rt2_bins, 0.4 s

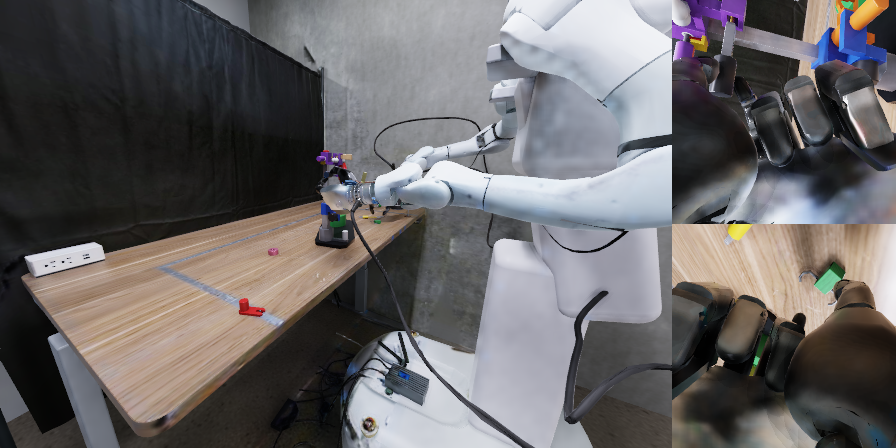R 449 -264 54, 15 4 -99, -75 -64 -14, 40, tips -25 -136 245, -23 -187 246, -5 -143 145, 21 -137 143, 37 -147 131. L 443 153 249, 61 -69 39, 64 13 -76, 14, tips -40 155 227, -40 181 227, -20 155 132, 0 156 130, 15 166 116. Camera 20 779 294, 52 -82 -26, -84 -54 0

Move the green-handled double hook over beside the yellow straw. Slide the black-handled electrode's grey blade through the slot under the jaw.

0 128 132 127 151 137 75 155 128 128 128 128 128 128 128 128 128 128 128 128 128 128 128 128 126 128 128 128 127 255 128 128 128 128 128 128 128 128 128 128 128 128 128 128 128
